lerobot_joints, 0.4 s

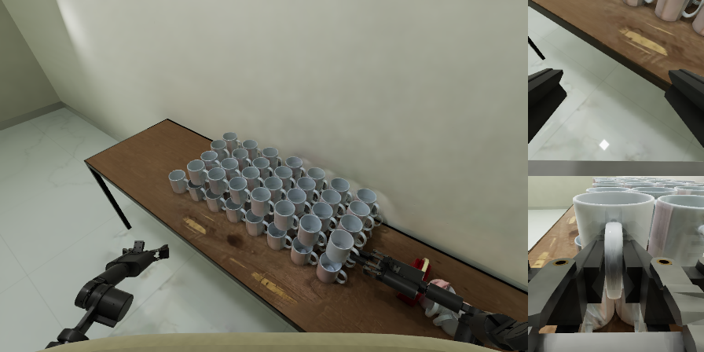R joints -74 73 151 -5 62 83 -153, 576 -322 165, 64 74 -22, 76 -66 0, 13. L joints -81 -93 103 -92 21 37 -22, 606 401 166, 75 0 -66, 1 -100 1, 77. Torso joints 316. Base. Camera 117 1 972, 73 0 -68, 0 -100 0
{"right_j1.pos": -73.5, "right_j2.pos": 73.5, "right_j3.pos": 151.3, "right_j4.pos": -4.6, "right_j5.pos": 62.1, "right_j6.pos": 82.7, "right_j7.pos": -152.6, "right_grip.pos": 17, "left_j1.pos": -80.8, "left_j2.pos": -92.7, "left_j3.pos": 103.0, "left_j4.pos": -92.5, "left_j5.pos": 20.7, "left_j6.pos": 37.3, "left_j7.pos": -21.9, "left_grip.pos": 99, "t1.pos": 316.4, "forward.pos": 0.0, "left.pos": 0.0, "turn_left.pos": 0.0}

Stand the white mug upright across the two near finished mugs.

{"right_j1.pos": -73.0, "right_j2.pos": 72.3, "right_j3.pos": 155.2, "right_j4.pos": -1.9, "right_j5.pos": 58.4, "right_j6.pos": 81.9, "right_j7.pos": -154.4, "right_grip.pos": 0, "left_j1.pos": -80.8, "left_j2.pos": -92.8, "left_j3.pos": 103.0, "left_j4.pos": -93.2, "left_j5.pos": 20.7, "left_j6.pos": 37.6, "left_j7.pos": -21.9, "left_grip.pos": 99, "t1.pos": 313.5, "forward.pos": -0.1, "left.pos": 0.1, "turn_left.pos": 0.0}
